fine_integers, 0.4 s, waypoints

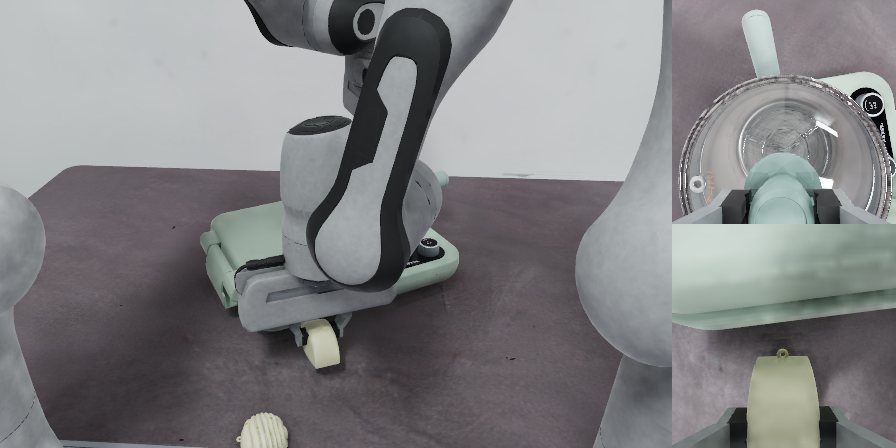R 245 13 52, -1 2 -100, 40 -92 -2, 32. L 535 -48 202, 1 0 -100, -93 -36 -1, 33. Camera -335 -46 536, 87 6 -48, 6 -100 0
24522,1325,5214,-30593,-6364,95,3241,53533,-4781,20223,-25886,17685,-88,3288

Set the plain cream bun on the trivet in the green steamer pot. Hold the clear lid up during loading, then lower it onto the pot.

25989,-324,13611,-30713,-6651,17,3456,52584,2933,26457,-25951,17706,3,1360
